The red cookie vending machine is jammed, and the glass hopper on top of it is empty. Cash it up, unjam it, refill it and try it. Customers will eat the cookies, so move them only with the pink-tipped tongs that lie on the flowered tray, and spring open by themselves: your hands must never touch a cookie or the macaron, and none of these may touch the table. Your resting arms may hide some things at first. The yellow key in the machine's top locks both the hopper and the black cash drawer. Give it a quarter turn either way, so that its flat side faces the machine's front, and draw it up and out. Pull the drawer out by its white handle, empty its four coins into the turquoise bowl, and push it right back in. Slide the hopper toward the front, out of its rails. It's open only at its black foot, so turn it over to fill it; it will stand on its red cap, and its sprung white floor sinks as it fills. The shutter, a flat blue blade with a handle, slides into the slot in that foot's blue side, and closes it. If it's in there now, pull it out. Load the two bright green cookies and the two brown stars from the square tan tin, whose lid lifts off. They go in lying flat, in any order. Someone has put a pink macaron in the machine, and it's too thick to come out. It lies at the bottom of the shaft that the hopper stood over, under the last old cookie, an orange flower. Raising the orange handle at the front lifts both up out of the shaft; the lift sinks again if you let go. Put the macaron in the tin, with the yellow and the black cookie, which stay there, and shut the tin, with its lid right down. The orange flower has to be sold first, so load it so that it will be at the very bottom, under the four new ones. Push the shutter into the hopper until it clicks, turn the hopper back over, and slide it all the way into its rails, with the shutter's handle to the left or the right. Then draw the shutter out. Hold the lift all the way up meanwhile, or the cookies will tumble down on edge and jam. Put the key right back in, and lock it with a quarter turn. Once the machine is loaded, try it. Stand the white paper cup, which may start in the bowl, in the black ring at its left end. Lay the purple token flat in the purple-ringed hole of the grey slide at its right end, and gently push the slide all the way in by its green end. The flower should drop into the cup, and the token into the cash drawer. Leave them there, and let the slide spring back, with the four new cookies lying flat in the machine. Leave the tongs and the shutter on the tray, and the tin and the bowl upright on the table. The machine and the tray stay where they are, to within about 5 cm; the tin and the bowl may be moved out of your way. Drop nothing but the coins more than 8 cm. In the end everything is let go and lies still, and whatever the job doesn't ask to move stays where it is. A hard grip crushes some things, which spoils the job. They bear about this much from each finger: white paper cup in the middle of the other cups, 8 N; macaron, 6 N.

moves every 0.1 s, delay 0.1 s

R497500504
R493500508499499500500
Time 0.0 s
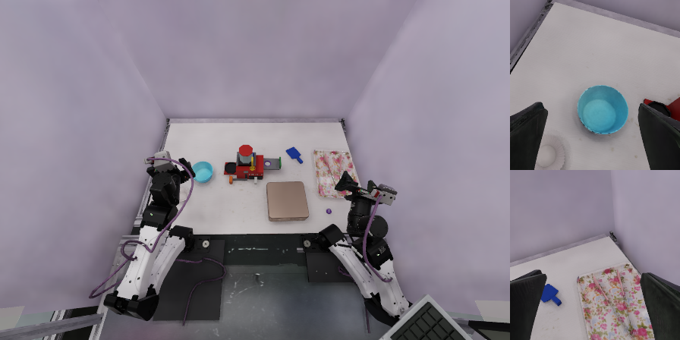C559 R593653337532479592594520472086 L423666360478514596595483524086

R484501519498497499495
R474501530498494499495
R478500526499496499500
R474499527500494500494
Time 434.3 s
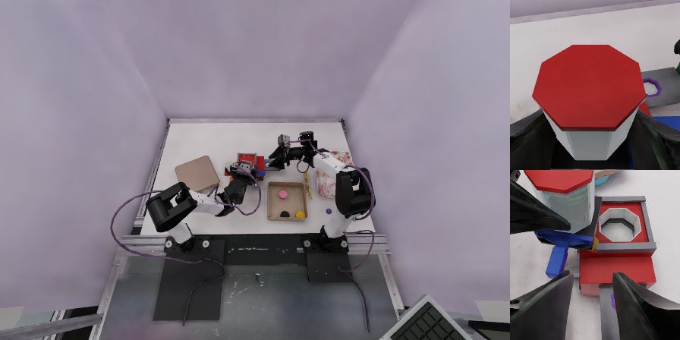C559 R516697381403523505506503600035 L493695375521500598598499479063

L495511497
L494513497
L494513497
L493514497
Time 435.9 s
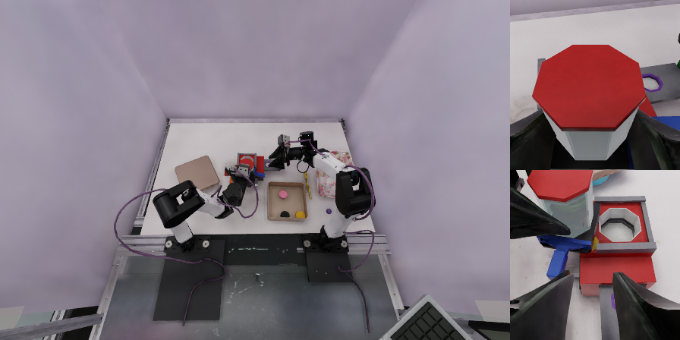C559 R516697381403523505506503600035 L492699375522498597597498478063

L498506500498499503490
L498506500498499503490
L498506499498499503490
L499506499498500503490
L499506499498500502490
L499506499
L499506499
L499506500
L499505500
L499505499
L499505500
L499505500
L499505500
L499505500
L499505499
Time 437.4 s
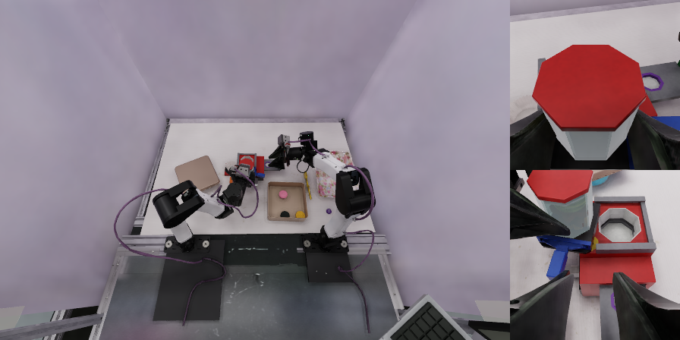C559 R516697381403523505506503600035 L493699375522498597597498478063

L499504500
L499504500
L499503500
L499503500
L499503500
L499503500
L499503500
L499503500
L499503500
L499503500
L499503500
L498502500
L496501500498499501490
L494500500
L492499501
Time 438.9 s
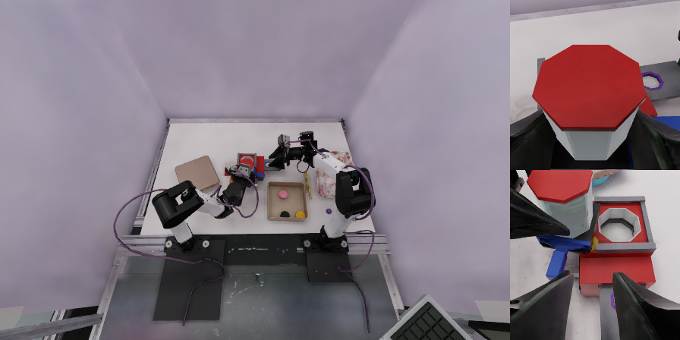C559 R516697381403523505506503600035 L492699375523499597597499477063

L489499501
L487499501
L485501501
L484501501
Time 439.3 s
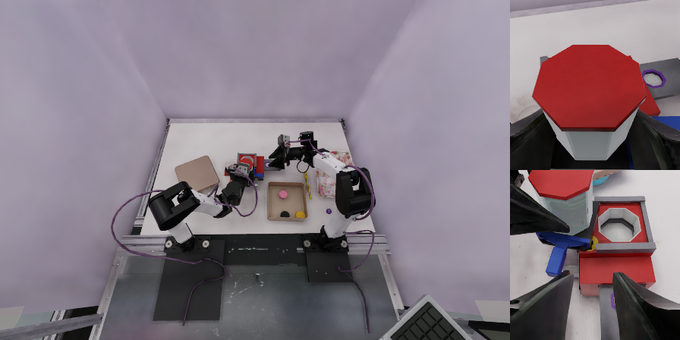C559 R516697381403523505506503600035 L491699375523501597597498477063

L487501500501498501490
L489502500501498502490
L490502501501495502490
L490502502501492502490
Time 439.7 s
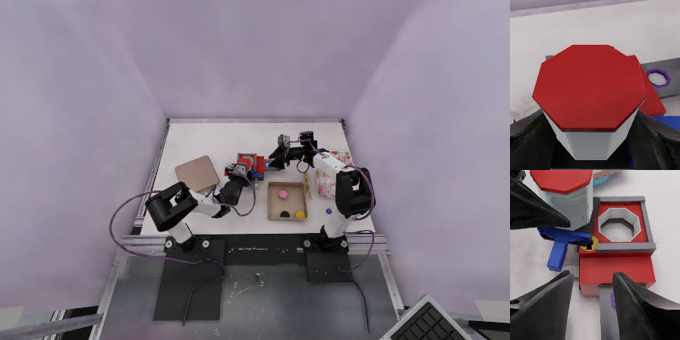C559 R516697381403523505506503600035 L489699375523501597597498477063

L490502503501490502490
L491502503501488502490
L492502504501486502490
L492502504501486502490
L492502505500486502490
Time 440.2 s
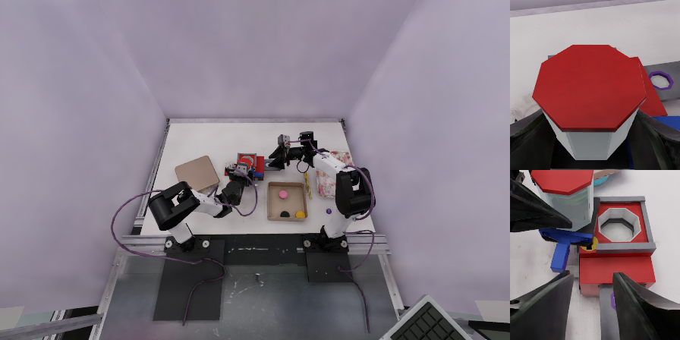C559 R516697381403523505506503600035 L490699376518501598598498482063

L493502505500487502490
L494501505500487502490
L494501505501488502490
L495501506501490502490
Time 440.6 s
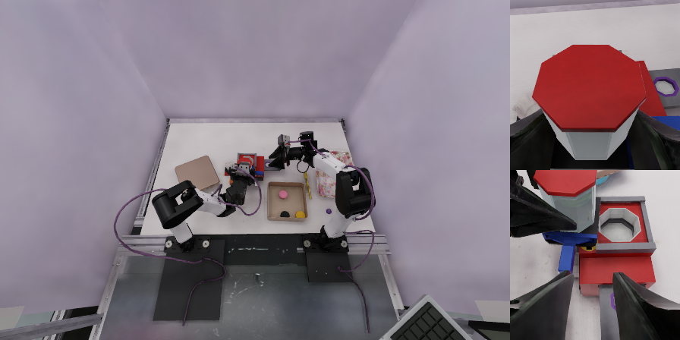C559 R516697381403523505506503600035 L490699377510501599599498490063

L495501506501491501490
L496501507501492501490
L496501507501493501490
L497501507501493501490
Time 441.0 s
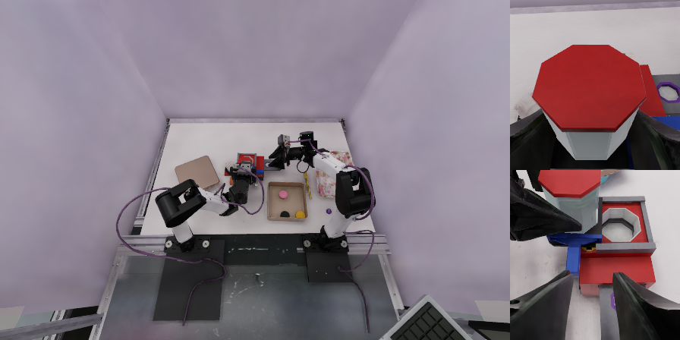C559 R516697381403523505506503600035 L491699378506501600600498494063

L497501507500494501490
L497501506500494501490
L497501505501496501490
L496501504501496501490
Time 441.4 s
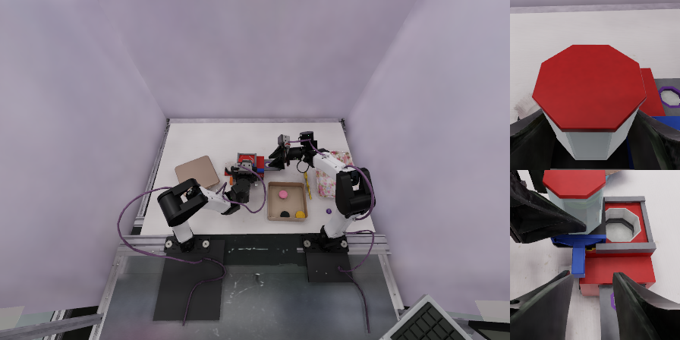C559 R516697381403523505506503600035 L491699379503501600600498497063

L496501503501497501490
L496501503501497501490
L496501503501497501490
L496501503501497501490
L496501503501497501490
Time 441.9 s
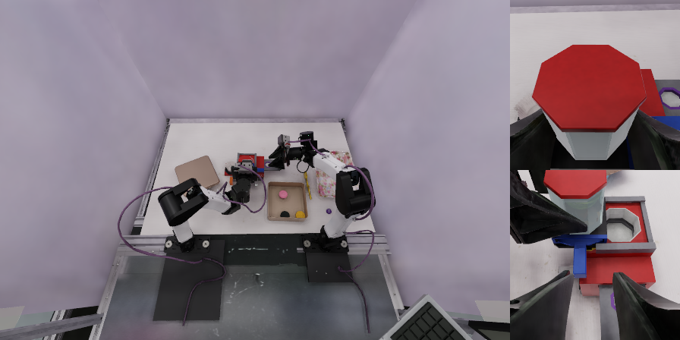C559 R516697381403523505506503600035 L491699379503501600600498497063

L496501503
L496501503
L496501502
L496501502
L496501502
L497501506
L498501509500498501490
L498501514
L499501516
L499501515
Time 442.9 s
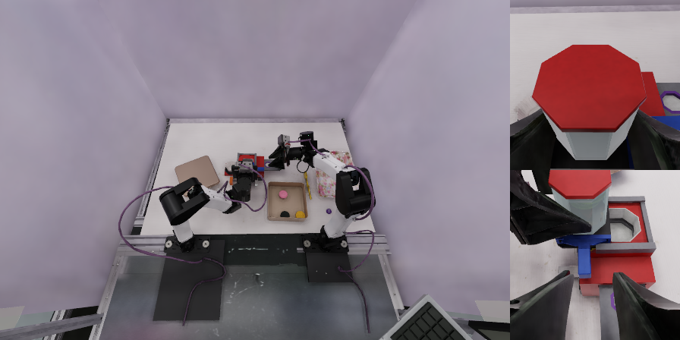C559 R516697381403523505506503600035 L491699381501501600600498499063

L499501514
L499501512
L499501513
L499501511
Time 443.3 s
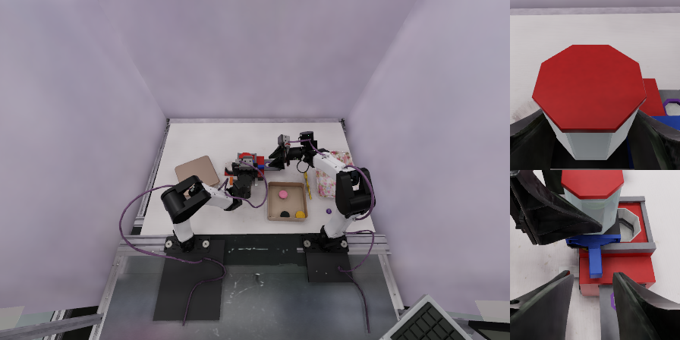C559 R516697381403523505506503600035 L491699384501502600600498499063

L499501511
L499501510
L499501509
L499501507
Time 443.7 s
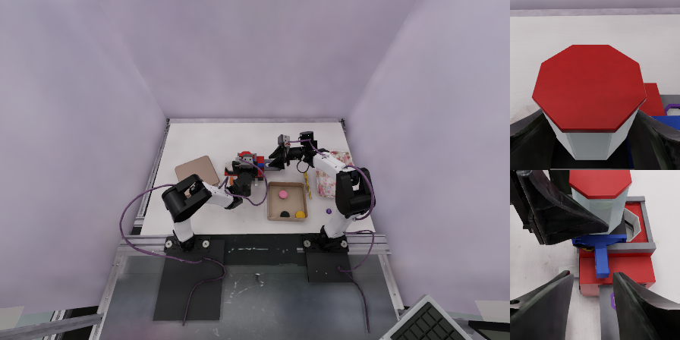C559 R516697381403523505506503600035 L491699386501502600600498499063

L498501506
L499501505
L499501505
L499501505
L499501505
L499501504
L499501503
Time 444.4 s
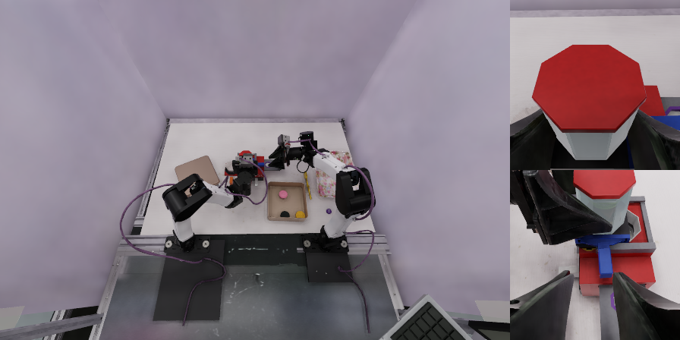C559 R516697381403523505506503600035 L491699387501502600600498499063

L499501503
L499501503
L499501502
L499501502
L499501502
L499501502
L499501502
L498501502
L499501502
L499501506
L500502511
L500502515
L500502515
L500502512
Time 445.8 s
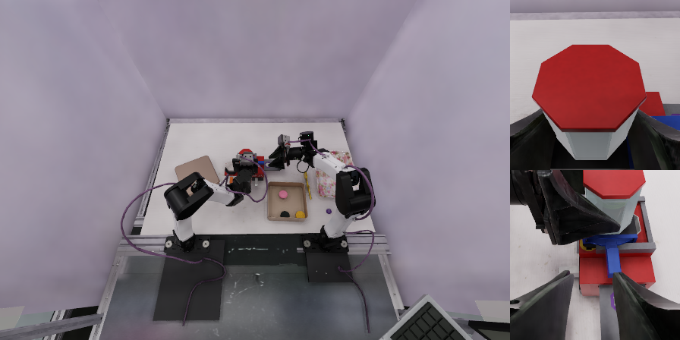C559 R516697381403523505506503600035 L492699390501501600600499500063

L500502511
L500502510
L500502509
L500502509
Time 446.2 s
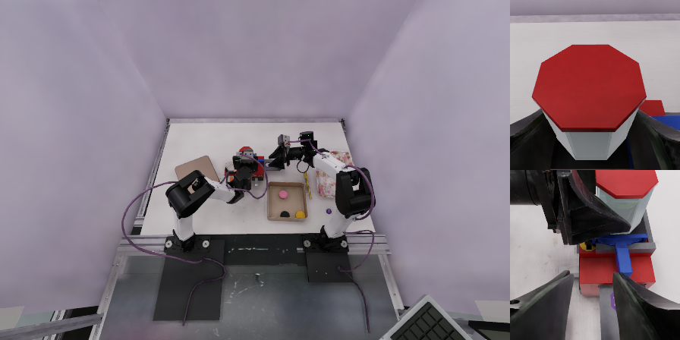C559 R516697381403523505506503600035 L492699393501501600600498499063

L500502509
L500502507
L500501506
L500502506
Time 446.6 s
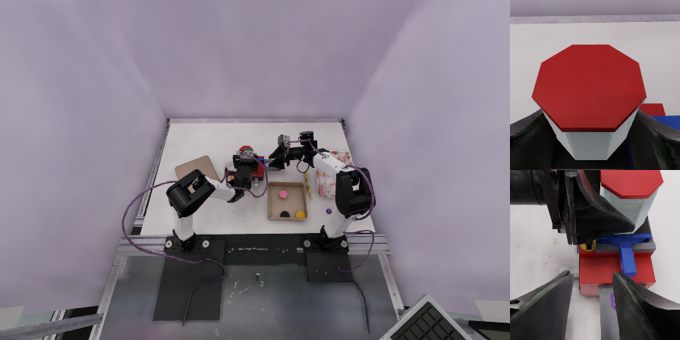C559 R516697382403523505506503600035 L492699394501501600600499499063

L499502505
L499502506
L499502505
L499502506
L499502506
L499501505
L499502505
L499502505
L499502506
L499502505500500501514
L499502506
L499502505
L505491502503501498491
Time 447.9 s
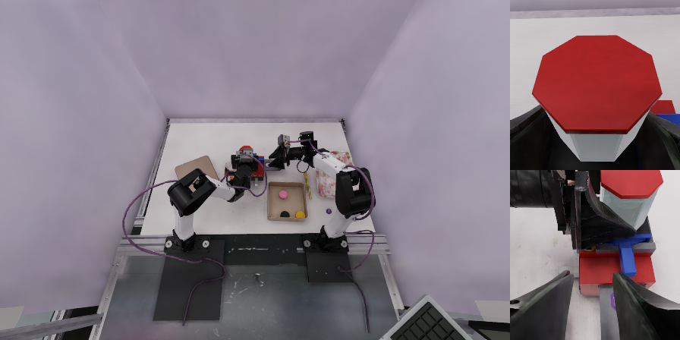C559 R516697382403523505506503600035 L490701395499503600600500501076

L505491500503501499489
L505491500503501499491
L501491500
L500492500
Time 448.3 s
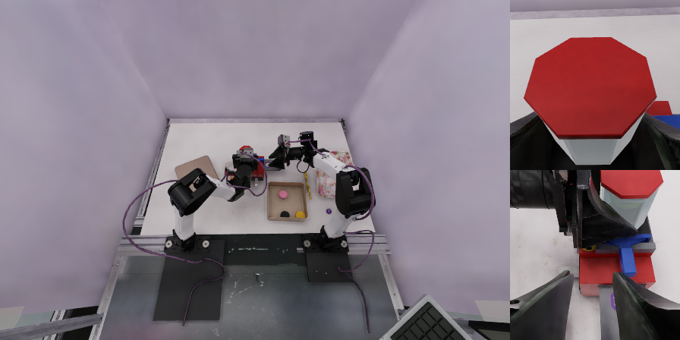C559 R516697382403523505506503600035 L491702396501503600600500499066

L500492500
L500492500502499499500
L500492500502499498521
L500493500502499498521
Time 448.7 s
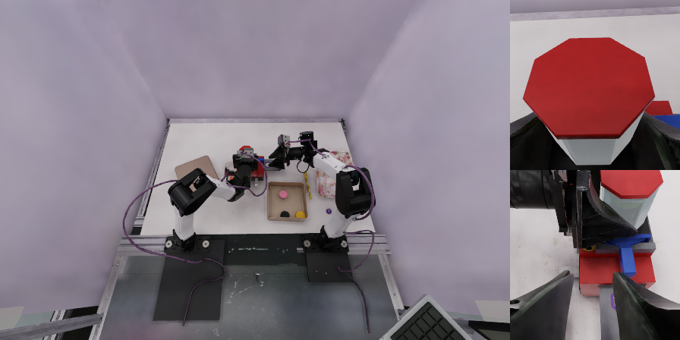C559 R516697382403523505506503600035 L491701396501503600600501499070

L501493500502499497516
L505493500502502497500
L506494500502502497500
L506494501502502497500
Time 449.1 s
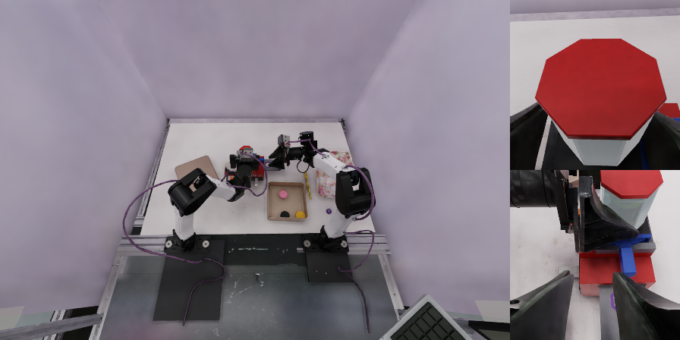C559 R516697382403523505506503600035 L490701396498503600600502502086

L505494501502502497500
L505495501501502497500
L504496501501502497500
L503497501
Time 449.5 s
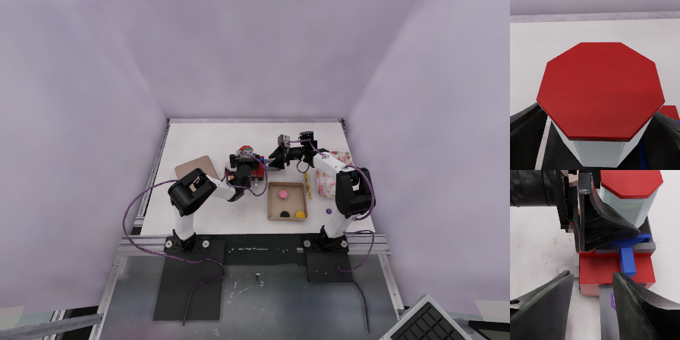C559 R516697382403523505506503600035 L490701396498502600600501502086

L503497501
L502497500
L502497500
L501498500
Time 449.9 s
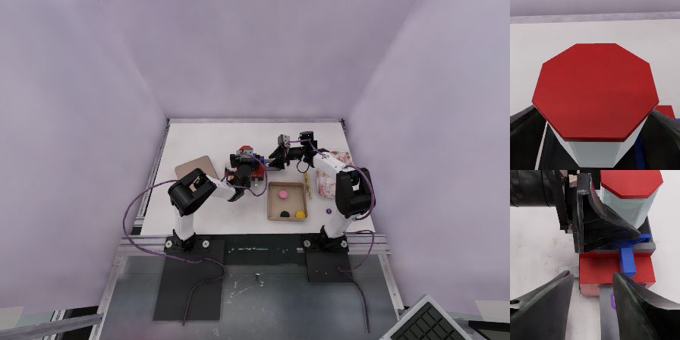C559 R516697382403523505506503600035 L491700396500502600600500500086

L500498500
hold
hold
hold
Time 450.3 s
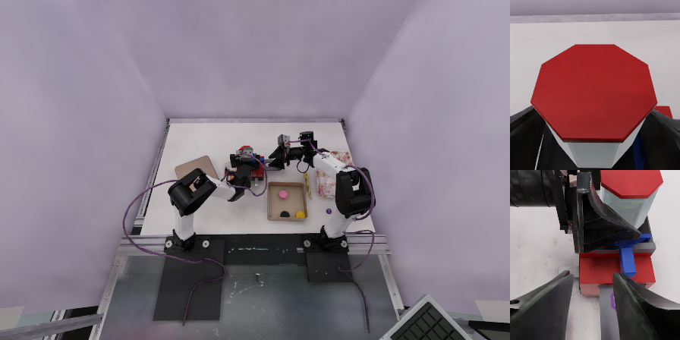C559 R516697382403523505506503600035 L491700396500501600600499500086

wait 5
L498495495501499500500
L497492489501498499500
L496492475
L496496462
L493509452495499502500
L490518451492499503500
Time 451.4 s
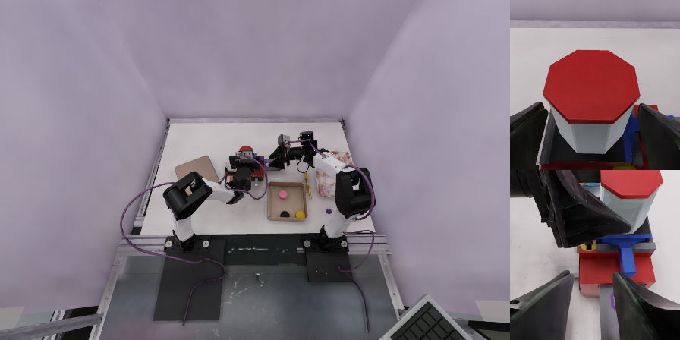C559 R516697382403523505506503600035 L492695388501499600600496499086

L484524460488498504494
L480530467484498506494
L477535474482498507491
L475539476480499509495
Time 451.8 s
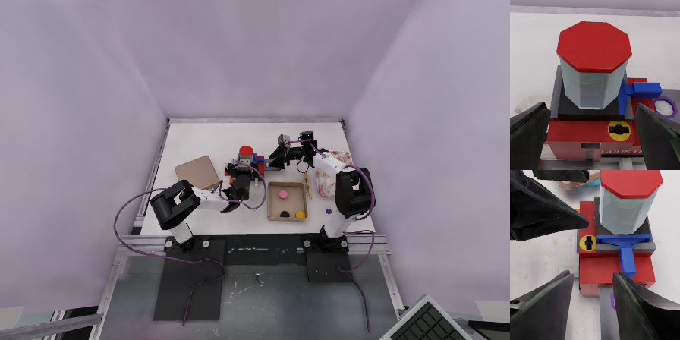C559 R516697382403523505506503600035 L489694379502506600600492499080

L475543475478500509492
L474545476477501510494
L473546476476501510490
L471546475475501510493
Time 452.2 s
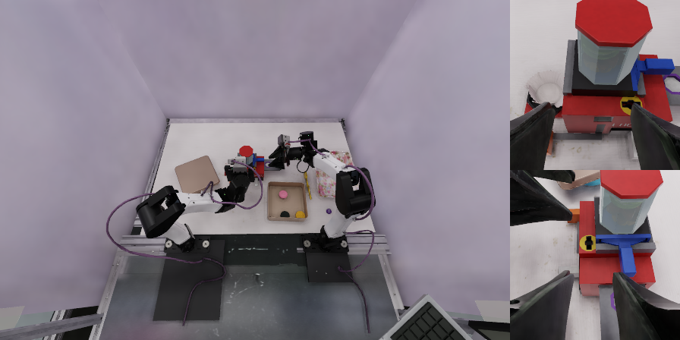C559 R516697382403523505506503600035 L486698374503520598600492498070

L468547474473501510489
L467545473472501509493
L473538478478500508495
L475535479479500508492
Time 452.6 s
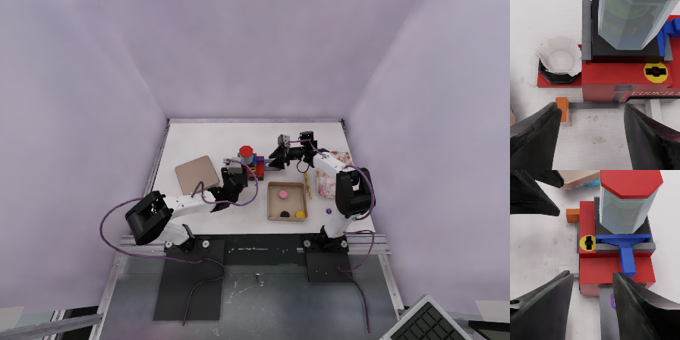C559 R516697382403523505506503600035 L479705370504539592600495498060

L478531480481500507492
L478528482482500506494
L480522484484500505500
L485517488488500505500
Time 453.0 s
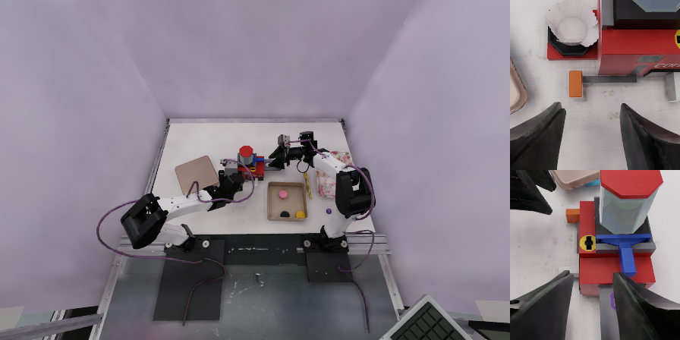C559 R516697382403523505506503600035 L475711366503551586600496498053

L487516489489500505494
L488514491490500505494
L486513492490499504500
L486511493491499504500
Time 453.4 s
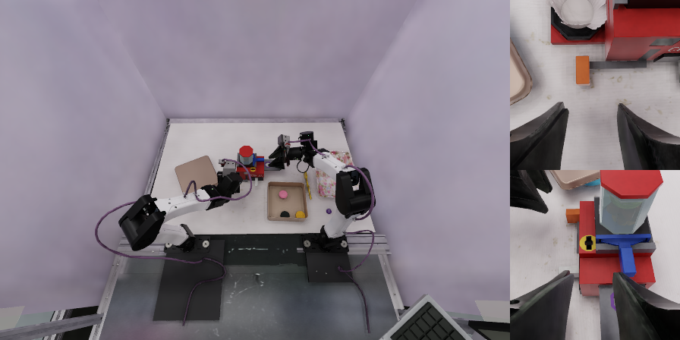C559 R516697382403523505506503600035 L473713364503558582600498498048

L487510494492498503500
L488509494494498504500
L490507496495499504500
L492507496496499504500
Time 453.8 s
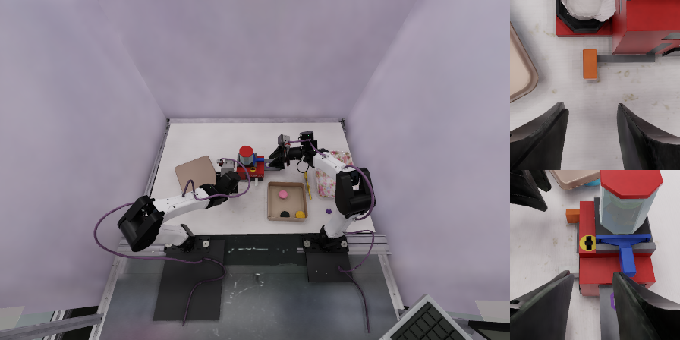C559 R516697382403523505506503600035 L471714364503561579600497498048

L492506497497499504500
L493506497497499504500
L493506497497499504500
L494505498497499503500
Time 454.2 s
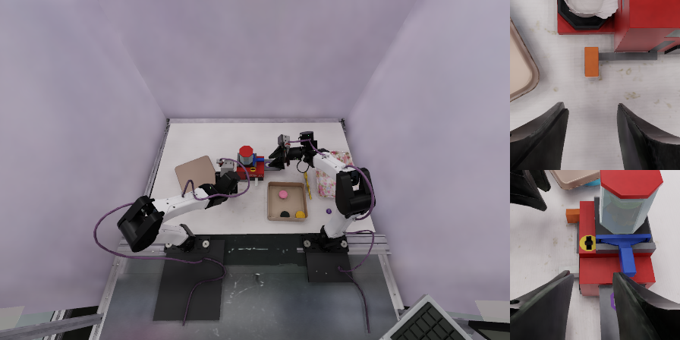C559 R516697382403523505506503600035 L470715363502562578600498498048

L495504499498499503500
L497503499
L499503499
L499503500
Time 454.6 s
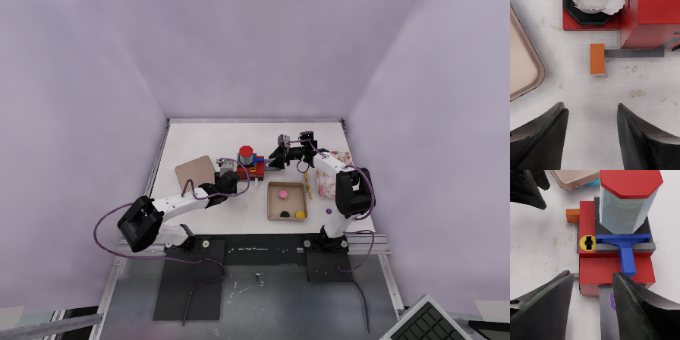C559 R516697382403523505506503600035 L469715363501563578600500499048

L500502500
hold
hold
hold
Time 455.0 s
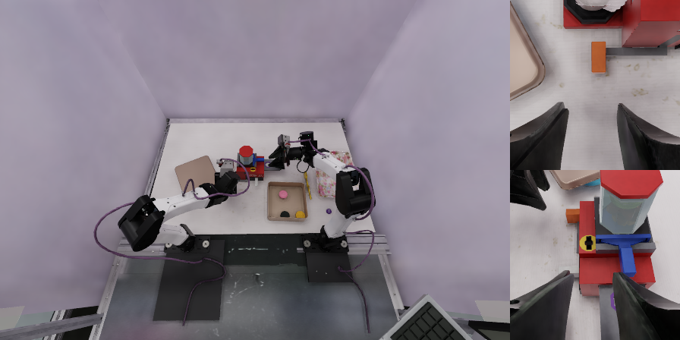C559 R516697382403523505506503600035 L469716363500564577600501499048

hold
R497504503499500498500 L502502506502500499500
R495508506498500495500 L505505511502500498500
R488512512498499491500 L508513518503500498500
R482522515496498487500 L510519523503501497500
R478532517494498484500 L510523525503501497500
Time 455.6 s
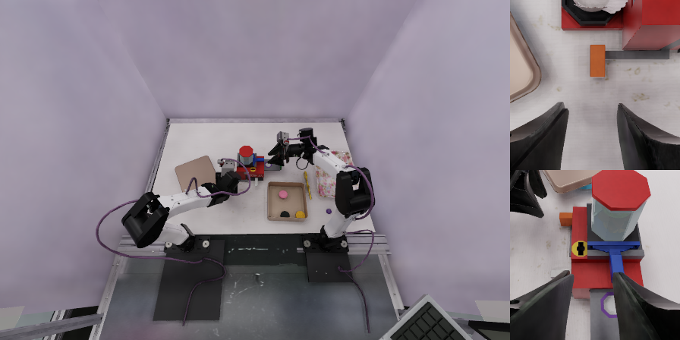C559 R513693386404526506505497600035 L470720366499564577600501501048

R478538517492498483500 L509523525503502497500
R482537515493498485505 L508519523502503497500
R484534514495499487505 L506516521502504498500
R491536507495499491500 L505510516502504498500
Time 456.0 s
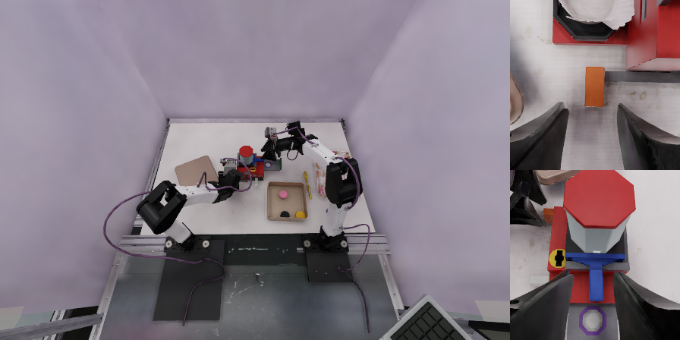C559 R506698393407537503502498600039 L470728372497565576600502503048

R495537503496500493500 L506505513502504498500
R498538499495500495500 L507500509502504497500
R499538498496500496500 L506499507502503498500
R499537496496499497500 L506498505502503498483
